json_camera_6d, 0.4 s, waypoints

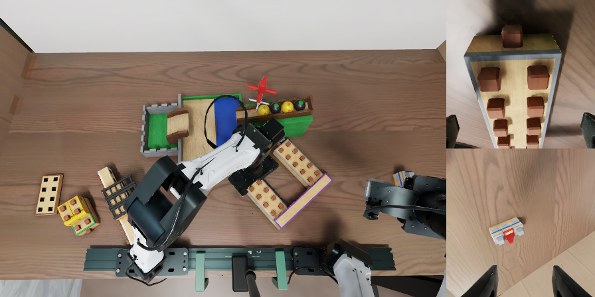R 374 90 503, 25 -12 96, 10 -98 -15, 38. L 97 99 752, 19 51 84, 78 -60 19, 89. Camera 806, -2 -34 -94
{"right": {"position": [0.374, 0.090, 0.503], "rotation": [-0.963, -0.132, 0.235, 0.100, -0.984, -0.146], "gripper": 0.038}, "left": {"position": [0.097, 0.099, 0.752], "rotation": [-0.601, -0.615, 0.510, 0.775, -0.603, 0.186], "gripper": 0.089}}

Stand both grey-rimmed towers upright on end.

{"right": {"position": [0.374, 0.090, 0.503], "rotation": [-0.963, -0.133, 0.235, 0.100, -0.984, -0.146], "gripper": 0.037}, "left": {"position": [0.103, 0.122, 0.784], "rotation": [-0.606, -0.611, 0.510, 0.774, -0.600, 0.201], "gripper": 0.089}}
